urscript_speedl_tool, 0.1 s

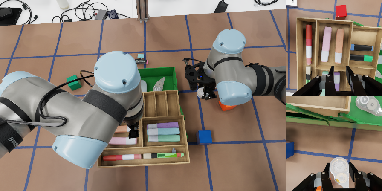R 213 714 333, 0 100 0, -15 0 99, 46. L -61 579 166, 0 100 0, -14 0 99, 30. Camera 793, -5 91 41, 100 5 0

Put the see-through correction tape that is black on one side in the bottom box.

speedl(in_tool([0.189, 0.027, -0.075, 0.00, 0.00, 1.16]), a=5) # right
rq_move(238) # right
speedl(in_tool([0.236, 0.121, 0.006, 0.00, 0.00, -0.40]), a=5) # left
rq_move(142) # left
